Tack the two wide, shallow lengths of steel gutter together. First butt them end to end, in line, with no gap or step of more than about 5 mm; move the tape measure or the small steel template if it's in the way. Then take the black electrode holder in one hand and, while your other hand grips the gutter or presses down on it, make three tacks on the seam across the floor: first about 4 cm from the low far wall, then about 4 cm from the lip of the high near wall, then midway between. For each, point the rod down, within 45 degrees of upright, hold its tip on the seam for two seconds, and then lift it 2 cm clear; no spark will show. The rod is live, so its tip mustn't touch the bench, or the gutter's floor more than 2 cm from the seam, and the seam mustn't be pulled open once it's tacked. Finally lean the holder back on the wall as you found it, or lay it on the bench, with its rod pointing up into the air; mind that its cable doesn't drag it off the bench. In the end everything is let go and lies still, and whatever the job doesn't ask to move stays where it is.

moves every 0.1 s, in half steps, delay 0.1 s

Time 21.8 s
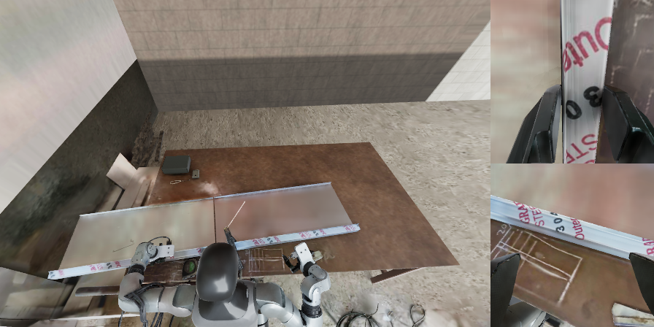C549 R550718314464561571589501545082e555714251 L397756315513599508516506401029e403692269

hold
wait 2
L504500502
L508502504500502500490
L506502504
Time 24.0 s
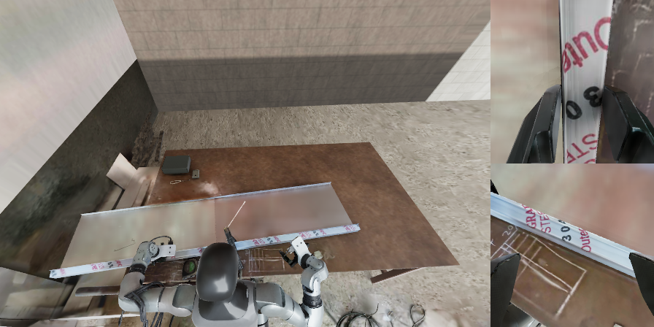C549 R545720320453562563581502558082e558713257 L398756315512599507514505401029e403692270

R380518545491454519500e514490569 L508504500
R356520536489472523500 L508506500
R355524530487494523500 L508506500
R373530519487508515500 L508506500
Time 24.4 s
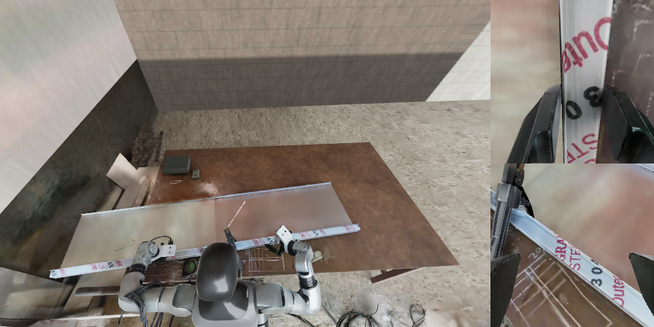C549 R526722329435557550567511574082e559713270 L398756315512599507514505401029e403692270

R392534512486514507500 L506506500
R410536509490518501500 L506504500
R410532503492514500500 L506504500
R406528499496514500500 L506504500
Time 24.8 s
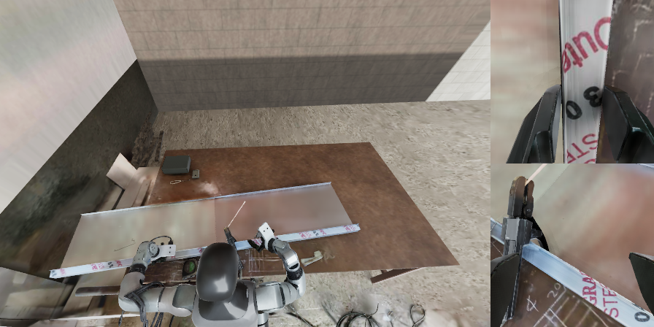C549 R508727334439557555574517565082e550720281 L398756315512599507514505401029e403692270

R408528501500516494500 L506504500
R407528493505520488500 L506506500
R409526489509524483500e442524509 L506506500
R421522478517526483500e448524493 L506504500
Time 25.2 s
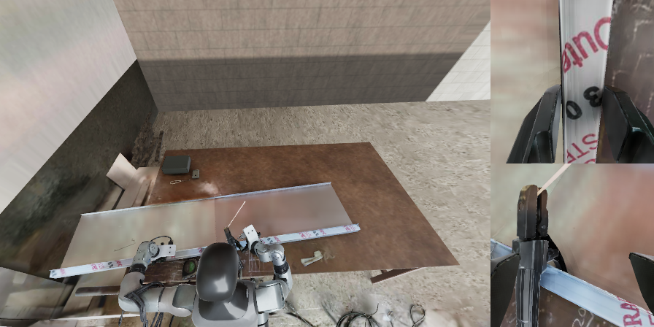C549 R493733334449559563583513555082e539726285 L398756315512599507514505401029e403692270

R432516472523526483500 L506504500
R449508475523522489500 L506504500
R463500482519516489500 L506506500
R479494491514508493500 L506504500
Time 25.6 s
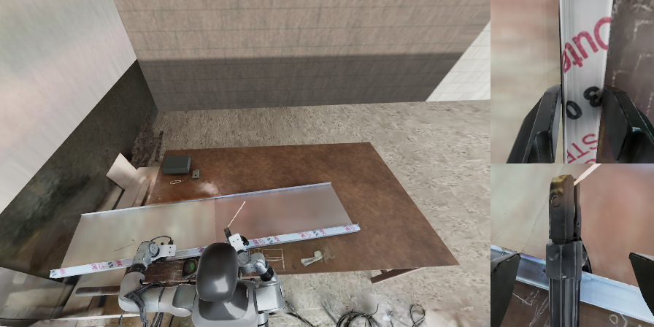C549 R483737331465557575591500542082e530731282 L398756315512599507514505401029e403692270

R484492495508500500500e496500504 L506504500
R492492498e506498506 L506506498
R492492498 L506506500
R488490497 L506504500
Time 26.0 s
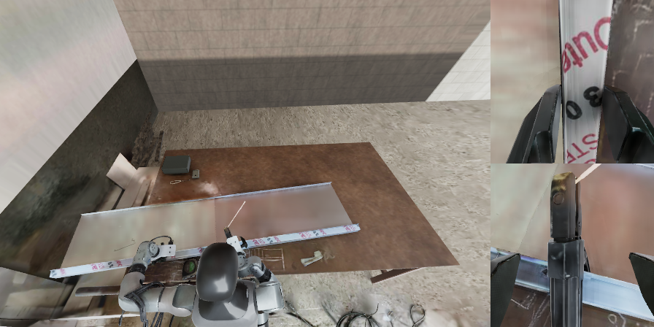C549 R483737330470555578592496539082e529731281 L398756315512599507514505401029e403692270

R488490497 L506506498
R492492496 L506504500
R494494498 L506504500
R496496500 L506506498
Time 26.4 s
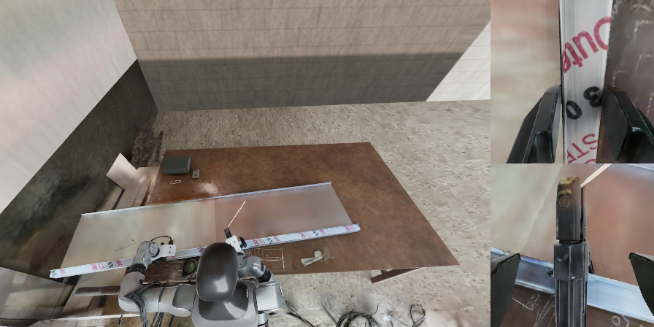C549 R482737330468554578592496540082e529731281 L398756315512599507514505401029e403692270

L506504498
L506504500
L506506498
R503524488500500500470 L506506498
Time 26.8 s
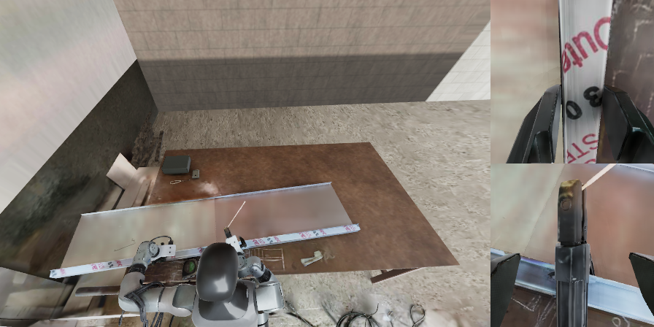C549 R481736330468554578591497540082e530731280 L398756315512599507514506401029e403692270

R509546477500500500470 L506504498
R514560471502502498482 L506504498
R511556473 L506504500
R509552475 L506504498
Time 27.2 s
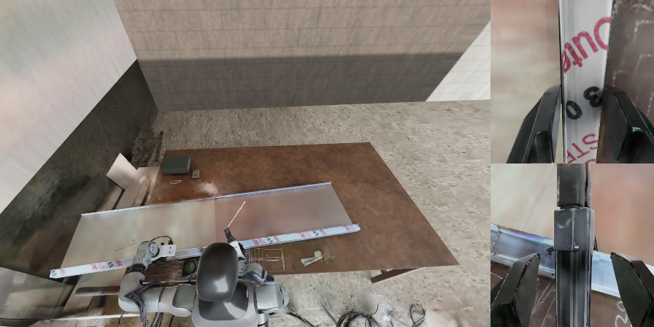C549 R483744326468555577592497540053e535731274 L398756315511599507514506401029e403692270

R509550477 L506504498
R505536484 L506504500
R505526488 L506504498
R506514494 L506504498
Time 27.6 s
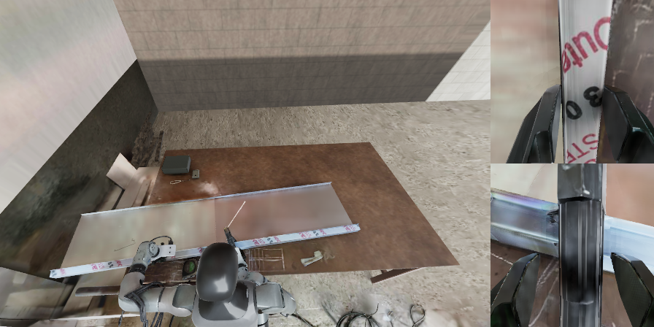C549 R484752322468554578592497540053e540729269 L398756315511599507514506401029e403692270

R506510496 L506504498
R504506498 L506504498
R504506498 L506504498
R504504498 L506504498
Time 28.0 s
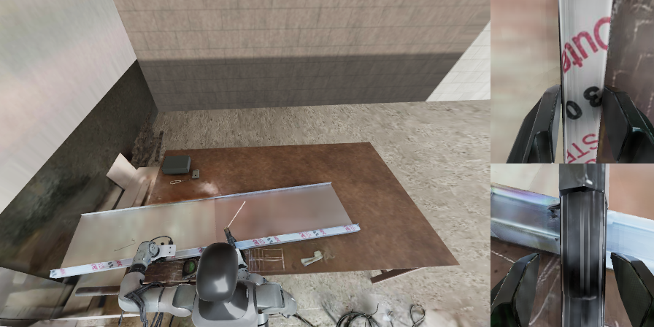C549 R484753322467553578592497540053e541729268 L398756315511599507514506401029e403692270

R506504498 L506504498
R504502498 L506504498
L506504498
L506504498
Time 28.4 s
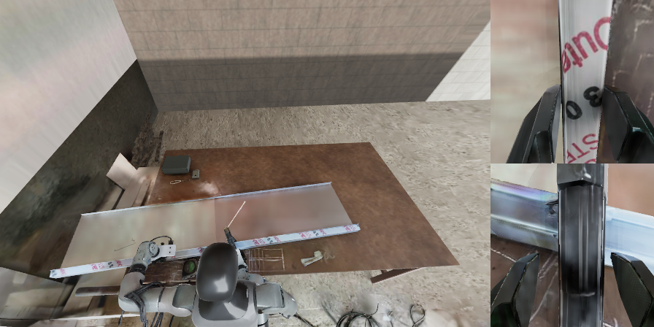C549 R485753321468554578592497540053e541729268 L398756315511599507514506401029e403692270

L506504498
R500500500500500500460 L506504498
R500500500500500502460 L506504498
R500500500500500502461 L506504498
R498500500500498502473 L506504498
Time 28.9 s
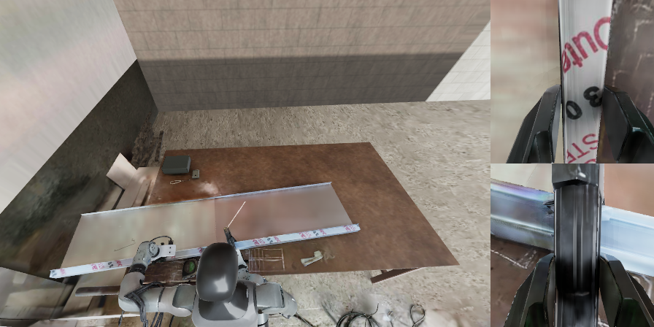C549 R485753322469554578592496539028e541729268 L398756315511599507514506401029e403692270

R498500500500498500473 L506504500
R498500500500500500473 L506504498
L506504498
L506504498
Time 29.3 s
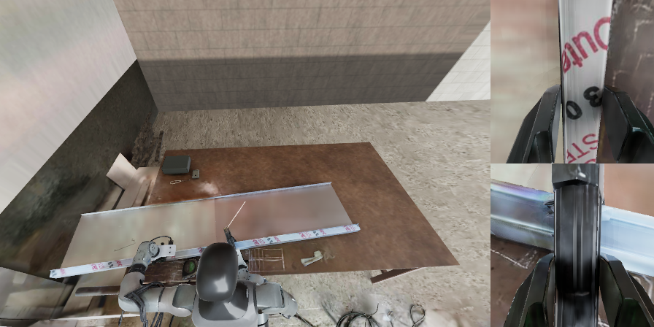C549 R485753321468554578592497540028e541729268 L398756315511599507514506401029e403692270

L506504498
L506504498
L506504498
L506504498
L506504498
L506504498
R499484510 L506504498
R497468520 L506504498
R494450530 L506504498
R492434538504504502490 L506504498
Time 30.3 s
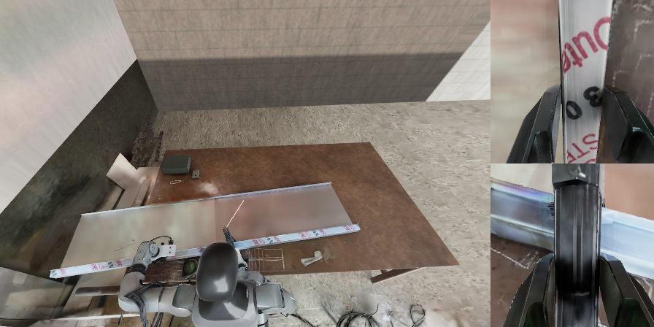C549 R484752322468556576591495541028e539729270 L398756315511599507514506401029e403692270

R482432541501500510490 L506504498
R476442537495494516490 L506504498
R472456532488486531490 L506504498
R467460526482480543490 L506504498
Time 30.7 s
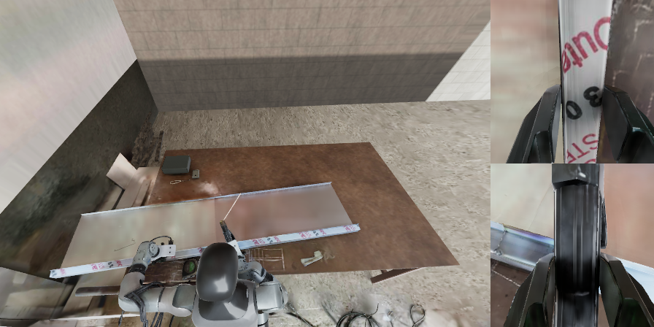C549 R480744328463557573589501545028e534731277 L398756315511599507514506401029e403692270

R465466518479476547490 L506504498
R463462520479478549490 L506504498
R467458522479480549490 L506504498
R469456522479482549490 L506504498
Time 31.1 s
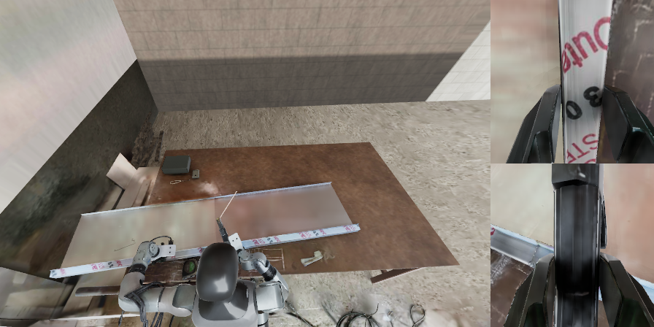C549 R475742329441557557579527555028e536729281 L398756315511599507514506401029e403692270

R473456518479482551490 L506504498
R473454516479482553490 L506504498
R477452515477482553490 L506504498
R477450515477482551490 L506504498
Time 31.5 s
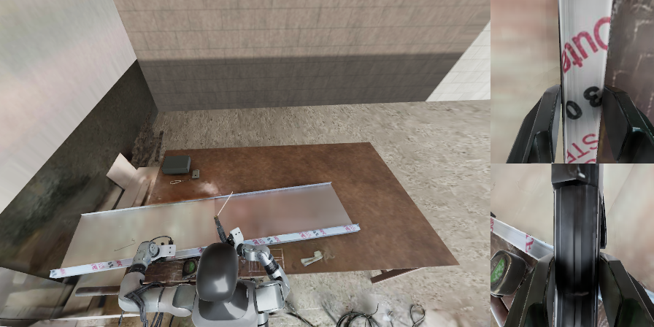C549 R471739329422549540563554557028e537728284 L398756315511599507514506401029e403692270

R481448515475484553490 L506504498
R483446515475484553490 L506504498
R487446515475486551490 L506504498
R489444513475486551490 L506504498
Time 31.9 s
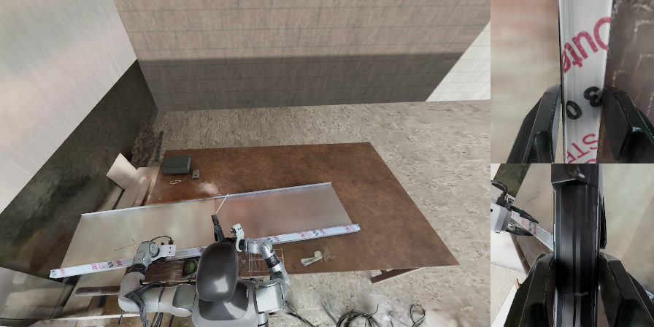C549 R468736330409534524541576550028e537726287 L398756315511599507514506401029e403692270

R491444513473486554490 L506504498
R493444510471486554490 L506504498
R495442512469486554490 L506504498
R495438510469486554490 L506504498
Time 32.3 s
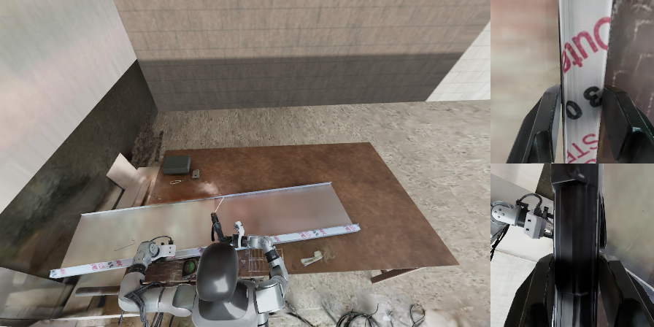C549 R467733330402515512518591536028e536725291 L398756315511599507514506401029e403692270

R497436512467488552490 L506504498
R499436510465490550490 L506504498
R501438512466492546490 L506504498
R501438510470494544490 L506504498
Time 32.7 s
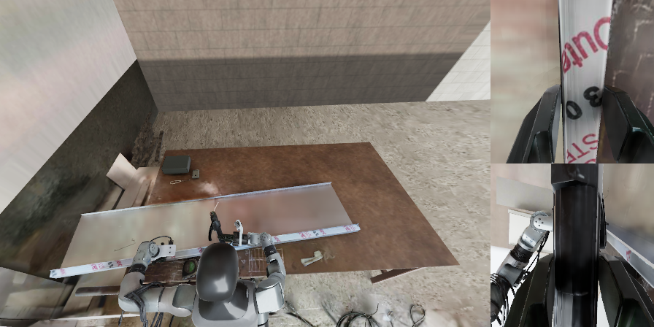C549 R466728331400495504496599515028e533724295 L398756315511599507514506401029e403692270

R503442512480496535490e479498511 L506504498
R503446510486498531490 L506504498
R507452512495500522490 L506504498
R507460512501502516490 L506504498
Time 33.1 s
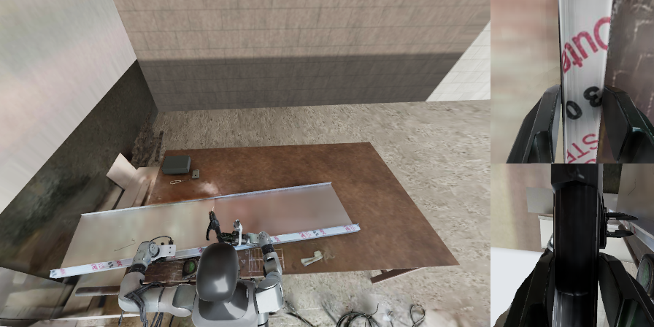C549 R465725331402482503482598500028e530724296 L398756315511599507514506401029e403692270

R505462510505502514490 L506504498
R505462512505502514490 L506504498
R503462510505502514490 L506504498
R503462510505502514490 L506504498
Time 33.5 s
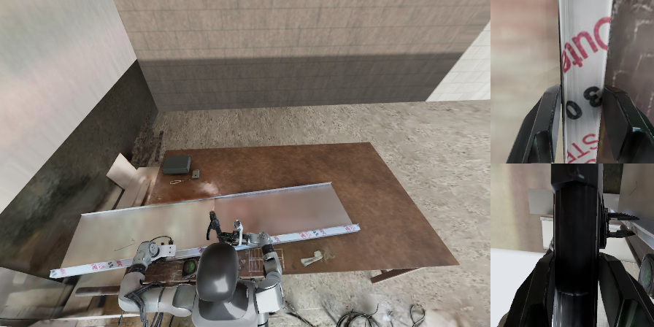C549 R465724331402482504482598500028e530724296 L398756315511599507514506401030e403692270

R505466510503502514490 L506504498
R502476506503500510490 L506504498
R500488502 L506504498
L506504498
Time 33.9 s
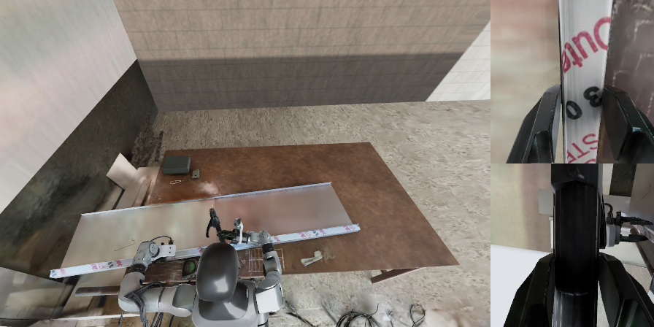C549 R466720332403476504476597501028e530723297 L398756315511599507514506401030e403692270

L506504498
L506504498
R495512512498502496490 L506504498
R489522523494504494490 L506504498
R484534531494506492490 L506504498
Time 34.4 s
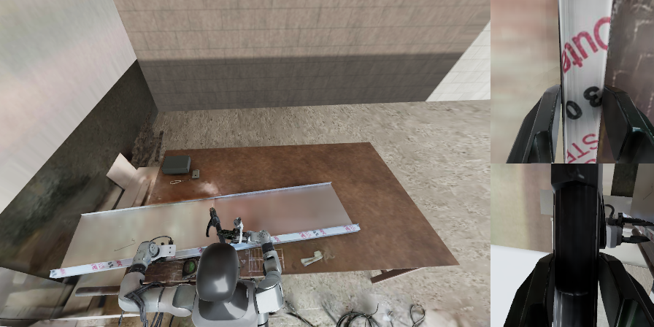C549 R466720333403476505476597501028e529723298 L398756315511599507514506401030e403692270

R484540531491506490490 L506504498
R486540529493506490490 L506504498
R489538525494506492490 L506504498
R495532514496504494490 L506504498
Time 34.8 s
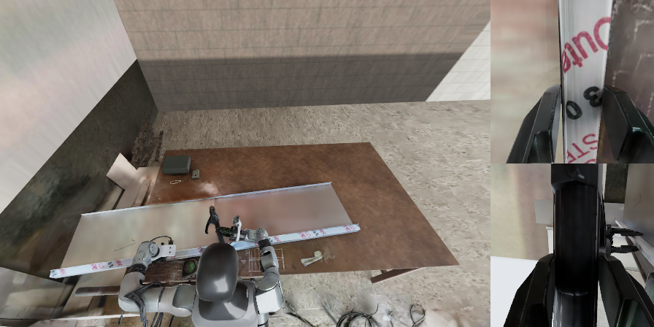C549 R463725338403479509478598497028e526720301 L398756315511599507514506401030e403692270

R498528506 L506504498
R500518500 L506504498
R498512498 L506504498
R498510496502498494490 L506504498
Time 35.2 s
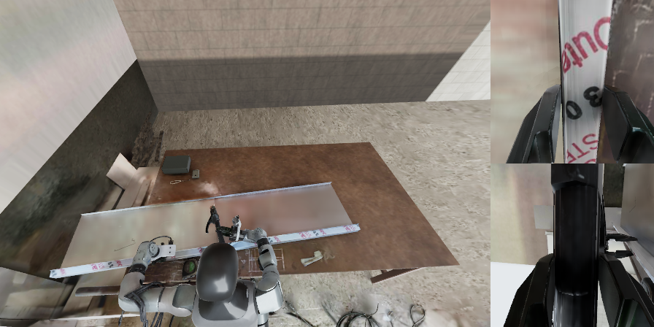C549 R462728340403479511478598495028e525719303 L398756315511599507514506401030e403692270

R498510496502498494490 L506504498
R498510496 L506504498
R498510496 L506504498
R500508498 L506504498
R500506498 L506504498
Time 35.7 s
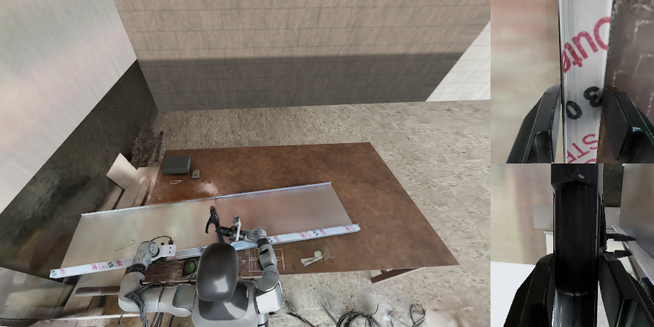C549 R462728340403480511479598496028e525719303 L398756315511599507514506401030e403692270

R500506498 L506504498
R500504498 L506504498
R500504500 L506504498
L506504498
L506504498
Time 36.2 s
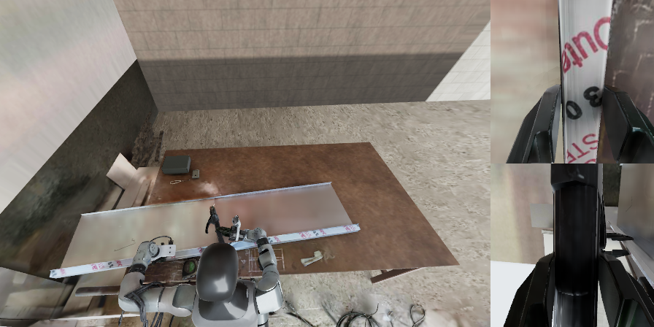C549 R462729340402481510480598497028e525719303 L398756315511599507514506401030e403692270

L506504498
L506504498
L506504498
L506504498
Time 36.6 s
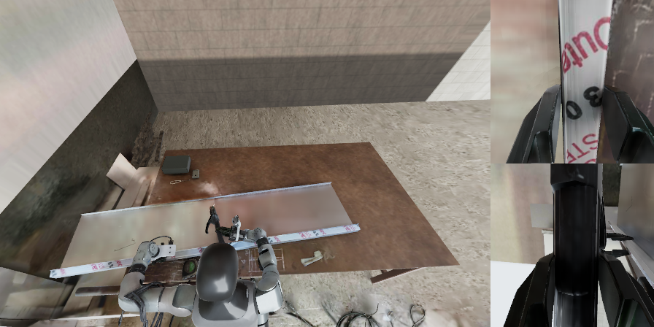C549 R462729340402481510480598497028e525719303 L398756315511599507514506401030e403692270

L506504498
L506504498
L506504498
L506504498
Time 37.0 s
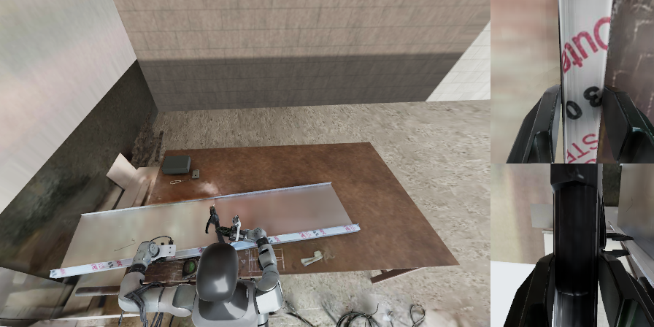C549 R462729340402481510480598497028e525719303 L398756315511599507514506401030e403692270

L506504498
L506504498
L506504498
L506504498
